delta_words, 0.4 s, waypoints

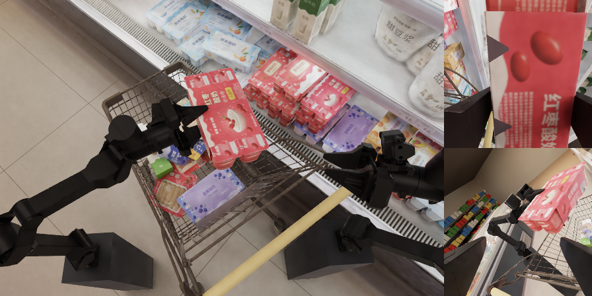R 208 557 237, -96 9 27, 26 70 67, 80. L -38 648 395, 91 -7 42, -8 -100 0, 63. Camera 1206, 0 90 44, 100 0 0

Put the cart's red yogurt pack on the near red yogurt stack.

R left 56 down 44 away 70 tipnear 26 cw 7 tipleft 13 open 1 L close 40
